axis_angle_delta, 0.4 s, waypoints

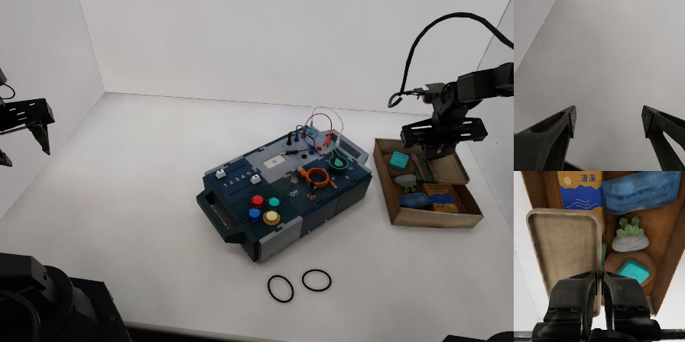R 472 -325 91, 25 -15 -96, -8 98 -17, 4. L 271 479 180, 14 9 -99, 57 -82 1, 59. Camera -95 -9 586, 68 10 -72, 14 -99 0

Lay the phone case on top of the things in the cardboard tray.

right position: 0.4 -0.2 -4.3; rotation: -0.90 0.16 0.41 0.4; gripper: 0.0
left gripper: 5.9
